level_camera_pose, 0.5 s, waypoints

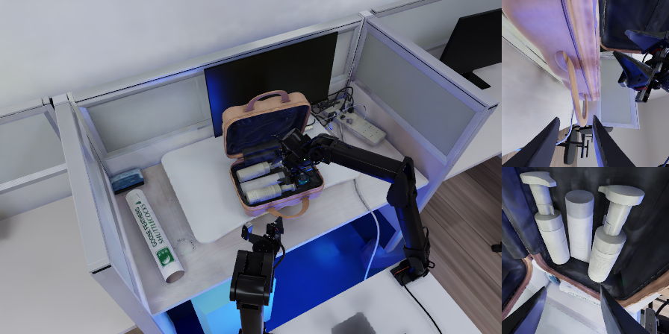R 88 959 761, -51 82 24, 32 44 -84, 57. L 96 1032 597, 34 14 93, 4 -99 13, 37. Camera 1092, 0 77 63, 100 0 0
R522740440449582524532544416057 L524758399534514593504401513037

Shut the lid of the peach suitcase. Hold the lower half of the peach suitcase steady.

R524718448435553555522582447048 L524758399534514593504401513036
